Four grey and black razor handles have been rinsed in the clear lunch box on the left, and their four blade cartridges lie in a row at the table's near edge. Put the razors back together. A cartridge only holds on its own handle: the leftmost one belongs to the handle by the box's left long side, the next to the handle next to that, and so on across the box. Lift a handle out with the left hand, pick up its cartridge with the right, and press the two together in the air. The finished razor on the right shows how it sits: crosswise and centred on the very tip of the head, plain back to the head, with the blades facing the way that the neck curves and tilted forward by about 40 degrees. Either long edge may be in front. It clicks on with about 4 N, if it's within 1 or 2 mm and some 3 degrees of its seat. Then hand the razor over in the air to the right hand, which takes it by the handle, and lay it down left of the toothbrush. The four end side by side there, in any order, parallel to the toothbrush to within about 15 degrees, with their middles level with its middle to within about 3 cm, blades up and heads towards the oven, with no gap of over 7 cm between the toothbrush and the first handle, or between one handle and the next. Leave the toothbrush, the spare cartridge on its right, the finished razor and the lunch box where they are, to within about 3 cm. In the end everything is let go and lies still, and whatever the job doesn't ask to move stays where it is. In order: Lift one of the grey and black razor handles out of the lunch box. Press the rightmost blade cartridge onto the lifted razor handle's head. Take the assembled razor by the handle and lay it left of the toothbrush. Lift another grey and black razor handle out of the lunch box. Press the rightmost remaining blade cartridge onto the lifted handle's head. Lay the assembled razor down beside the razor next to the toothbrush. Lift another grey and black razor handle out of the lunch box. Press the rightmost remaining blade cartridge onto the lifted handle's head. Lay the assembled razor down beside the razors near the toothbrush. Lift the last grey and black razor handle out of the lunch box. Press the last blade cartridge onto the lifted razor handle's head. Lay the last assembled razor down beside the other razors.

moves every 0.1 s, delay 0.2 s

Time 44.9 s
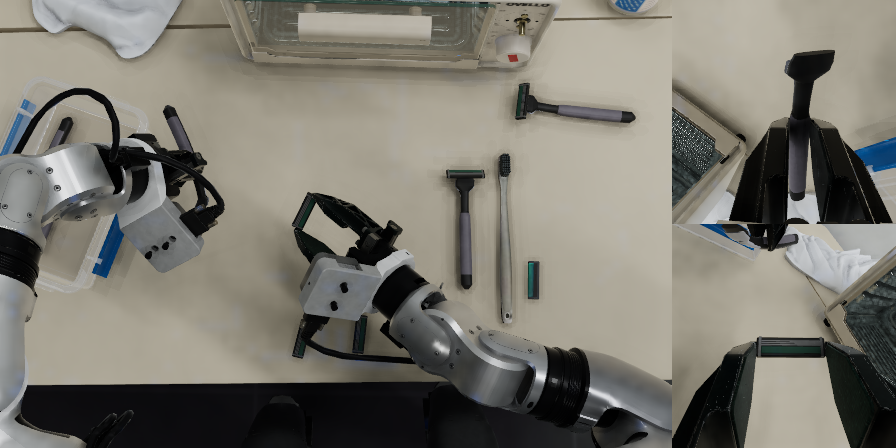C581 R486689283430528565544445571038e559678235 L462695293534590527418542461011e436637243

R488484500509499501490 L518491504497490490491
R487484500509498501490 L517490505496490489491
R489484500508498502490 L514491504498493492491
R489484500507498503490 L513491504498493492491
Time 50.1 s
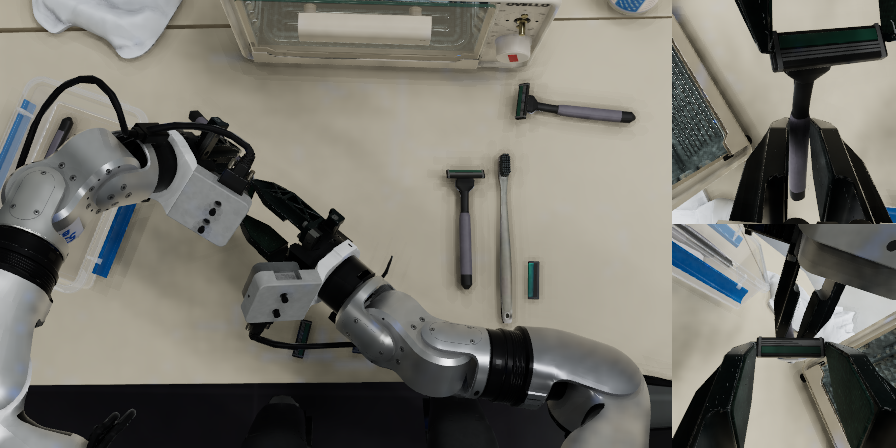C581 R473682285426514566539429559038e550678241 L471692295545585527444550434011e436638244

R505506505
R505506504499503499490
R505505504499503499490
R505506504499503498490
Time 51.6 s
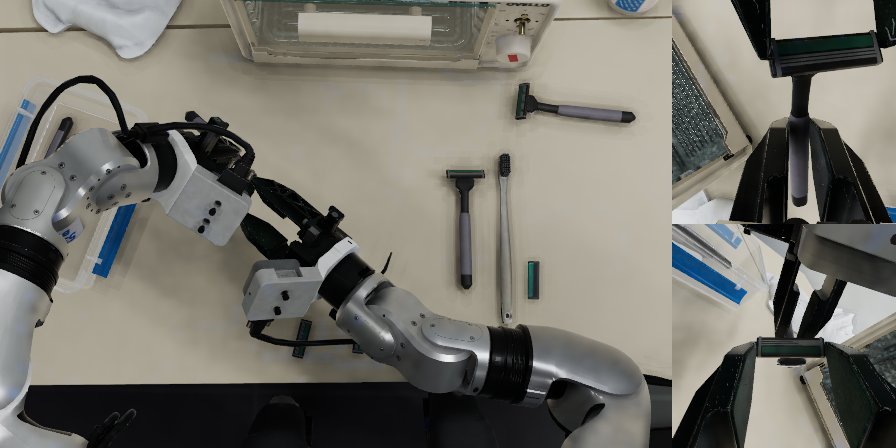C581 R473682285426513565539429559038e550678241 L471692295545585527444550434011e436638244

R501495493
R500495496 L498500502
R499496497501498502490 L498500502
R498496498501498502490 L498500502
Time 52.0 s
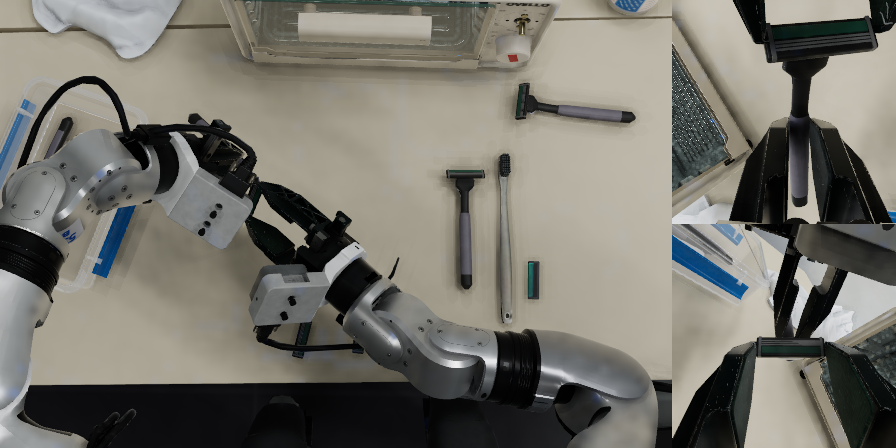C581 R475683284426514566539429559038e552678241 L472692295546585525443550435011e436638244

R497497499501498503490 L498500502
R496497499500498502490 L499499501
R497496498 L499500501
R497496497
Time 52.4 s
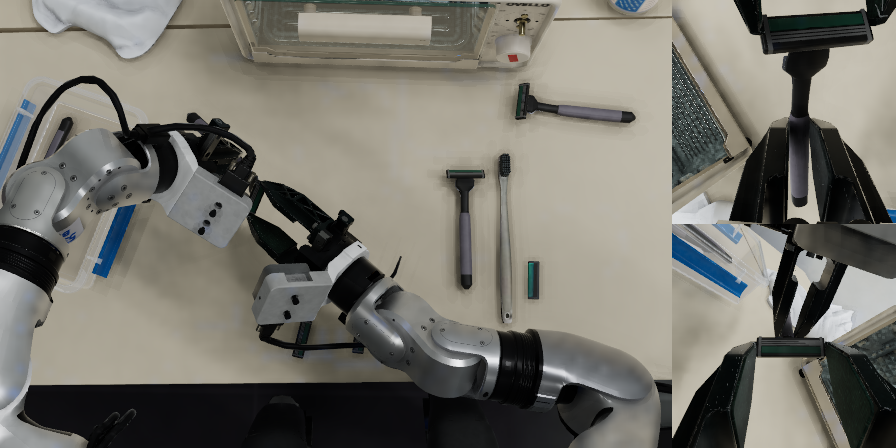C581 R475683285426513566539429558038e552678241 L472692295545585526444550434011e436638244

R497496497
R497496497
R497496497
R497496498
R497497498
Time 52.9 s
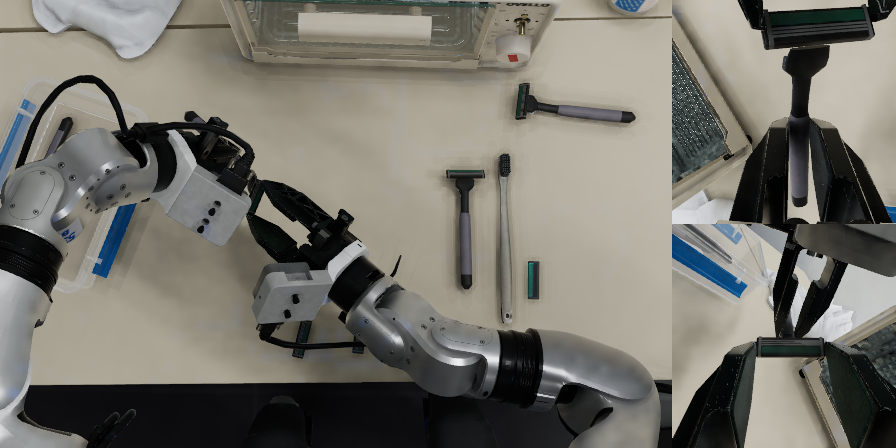C581 R475683285426513566539429559038e552678240 L471692295545585526444550434011e436638244

R498498498
R498498499
R499498499
hold
hold
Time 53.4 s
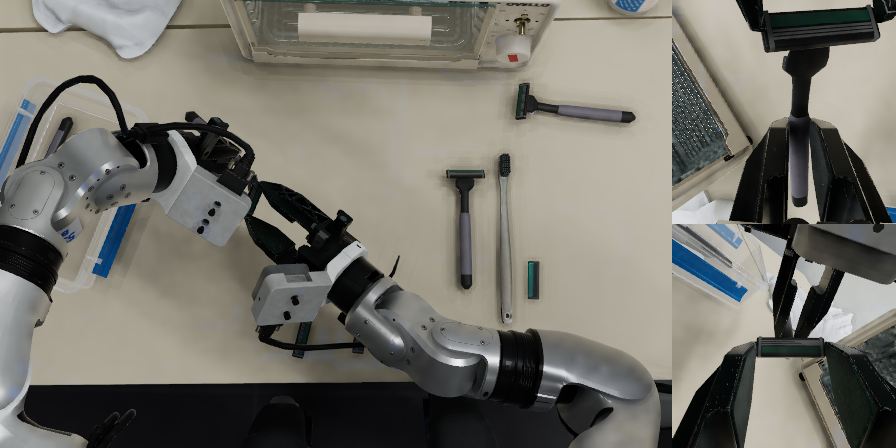C581 R475682284425513565539429559038e552678240 L471692295545585526444550434011e436638244

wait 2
R500501501501499502490
R501501502501498504490
R501503503500498503490
R503504503
R502504503
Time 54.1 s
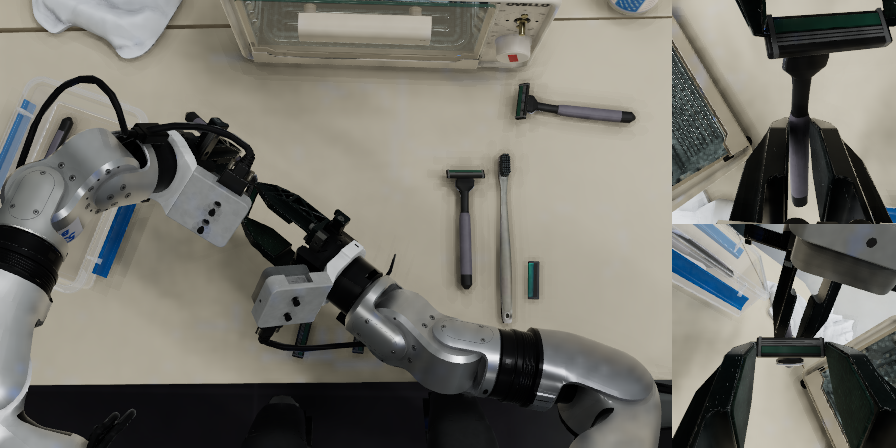C581 R474681284423510563540430559038e552678240 L471692295545585526444550434011e436638244

R502504503
R502504502
R502503501
R502502501
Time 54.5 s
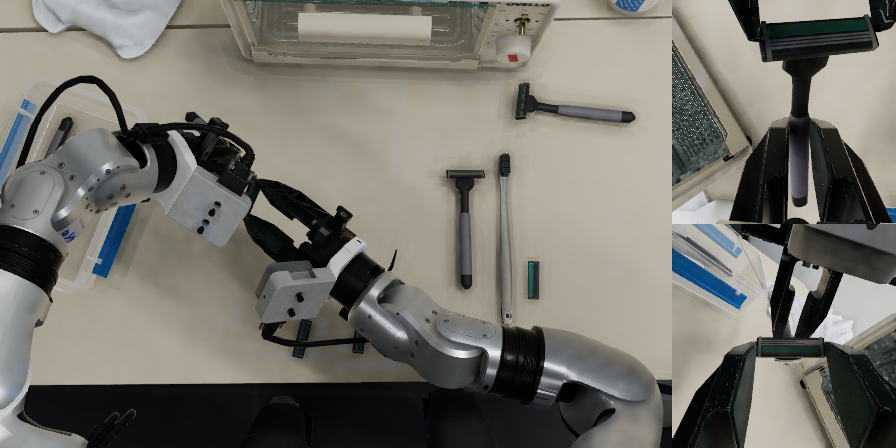C581 R475682285423509563540430559038e553678240 L471692295545585526444550434011e436638244

R502502501
R502502501
R501502501
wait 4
R501501499
R502501499
R502501499
R501500500
R501501501
R501501502
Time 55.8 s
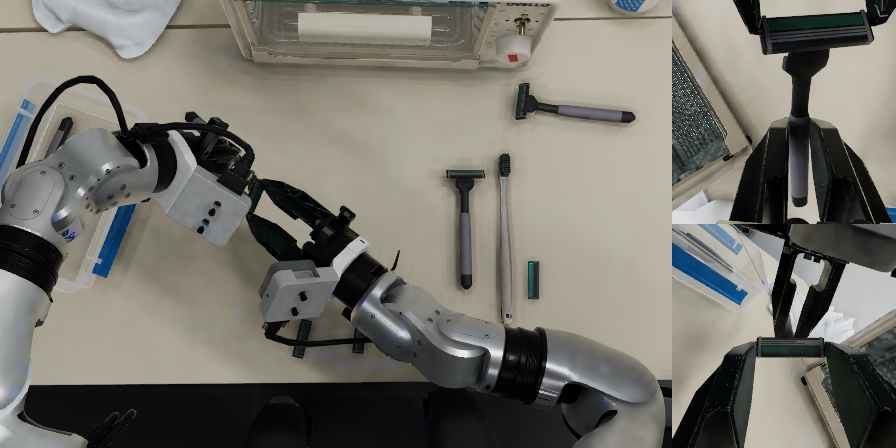C581 R475683285423510563540431560038e553678240 L471692295545585526444550434011e436638244

R501502503
R501503503
R501504504
R501504505
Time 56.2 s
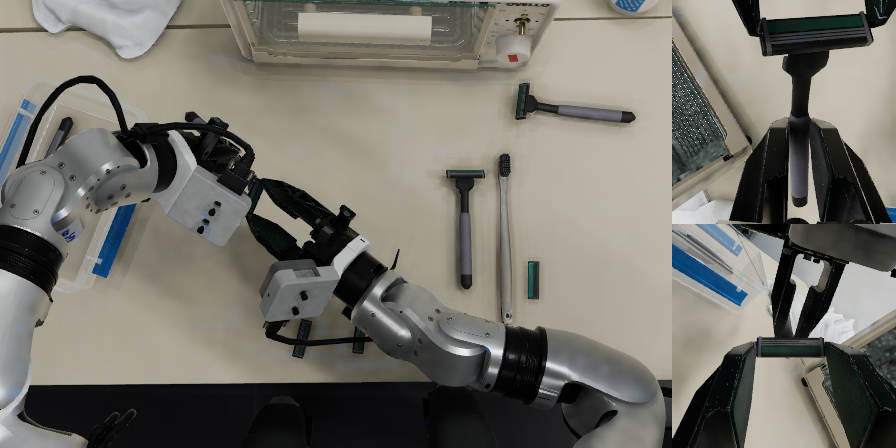C581 R475683285423509563540431560038e553678240 L471692295545585526444550434011e436638244

R501504504
R502503504
R502503503
R502503503
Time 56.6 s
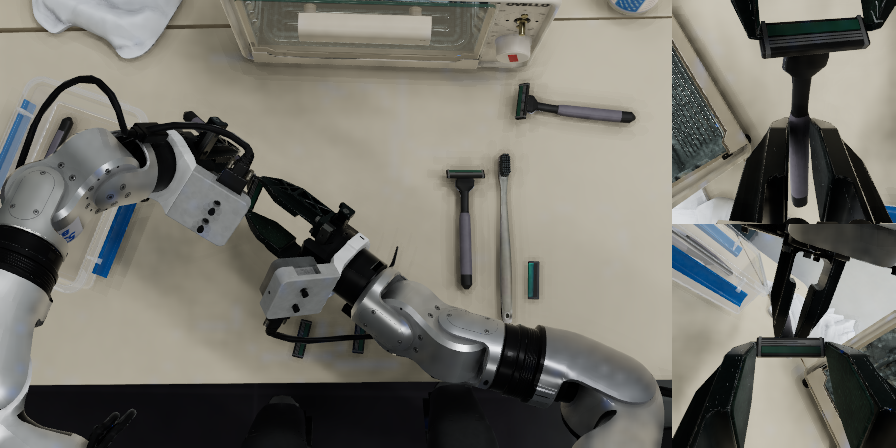C581 R475683286422508562541431560038e553678240 L471692296544586527444550434011e436638244

R502503503
R502503503
R502503503
R501502502
hold
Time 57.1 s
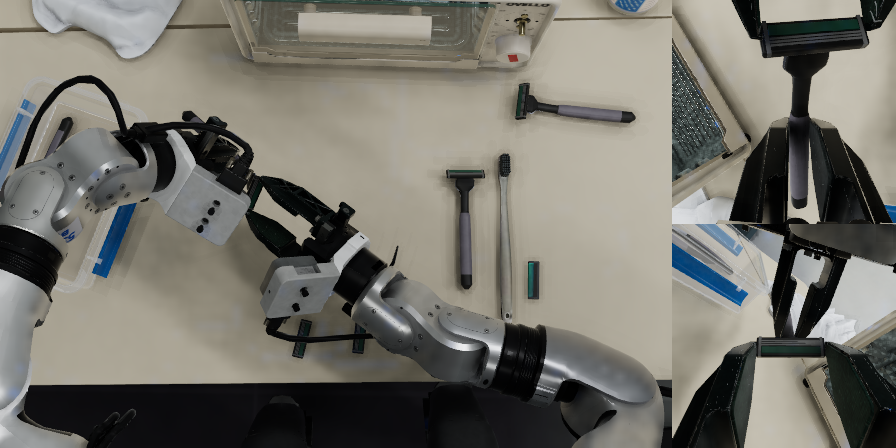C581 R475684286422509562540431560038e553678240 L471692296544586527444550434011e436638244

hold
hold
R500499500500500499514
R500499500500500500511
R500499500500500500508
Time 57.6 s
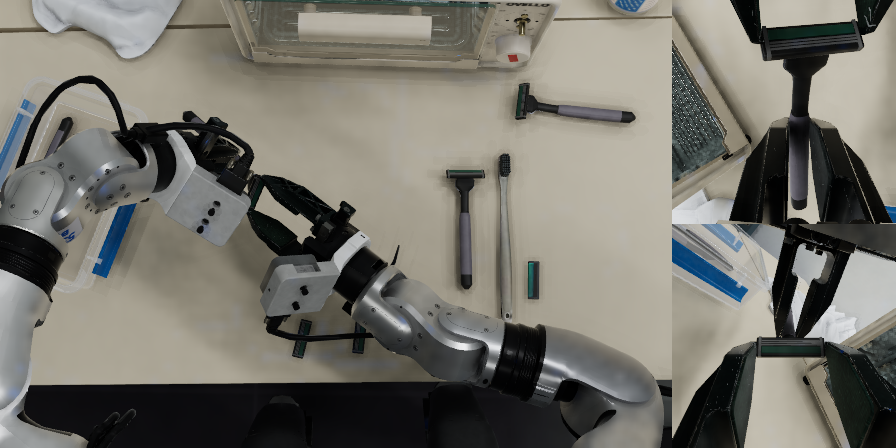C581 R475684286423509563540431560038e553678240 L471692295545586527444550434011e436638244

R497496497 L497500503
R498497497 L497500503
R498497498 L498500502
R504497495500497499500 L496499503501496497491
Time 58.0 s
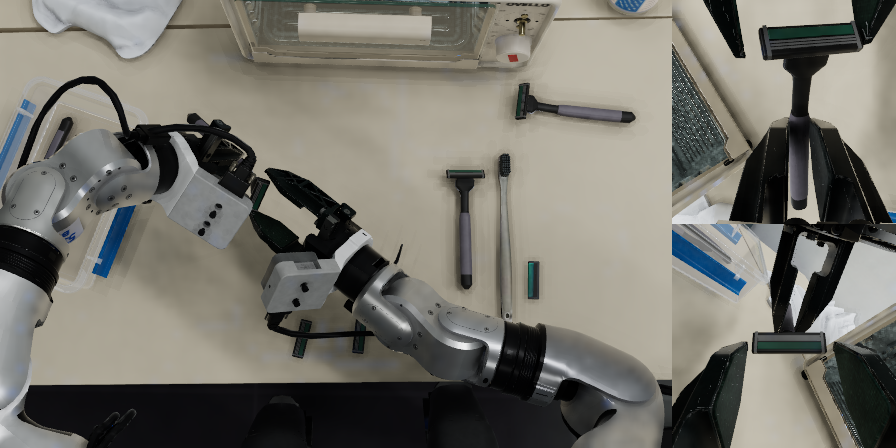C581 R476685287424511564540430560048e553678240 L472692295546585525443550434011e436638244

R509496492499494497500 L493498504501494494491
R509497494501493490500 L498499507497489493491
R504499497503494485500 L504501509494485493491
R501502503505496480500 L510502511491482494491
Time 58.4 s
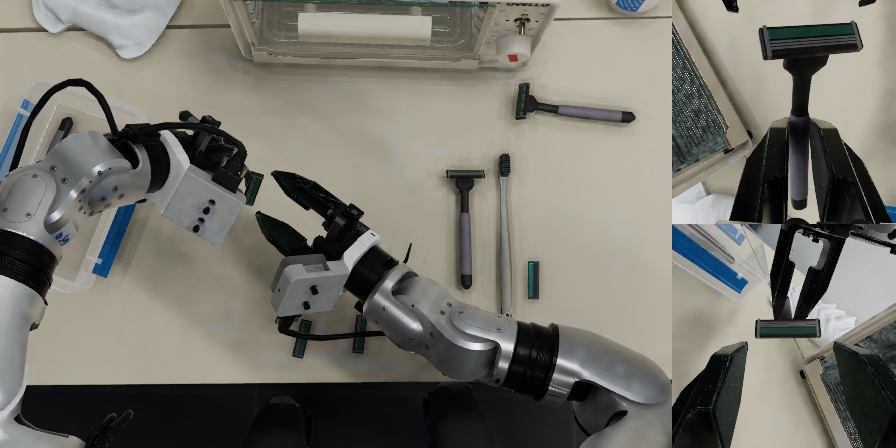C581 R478684286422512562537429560048e555677240 L470692296546584528447552433011e435639243

R501506506506498478500 L512504509489482496491
R503508508507499477500 L513502508488482496491
R505509508506500477500 L512499508488481496491
R506509507506500477500 L512496507489481495491
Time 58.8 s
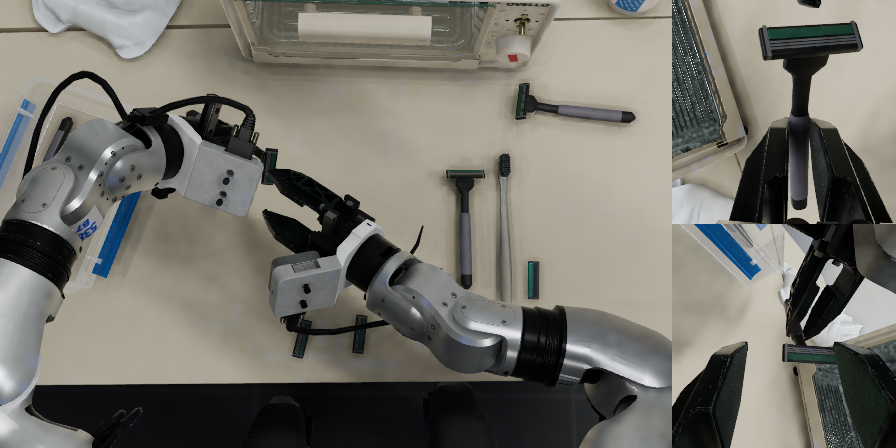C581 R478684286422526557515420557048e556671245 L474692300546584529467547418011e438639245

R508508508507500477500 L513496506489482495491
R509509506507500477500 L513496505488482495491
R510509505506500477500 L513496506488481495491
R511509504506500477500 L511496506489480496491
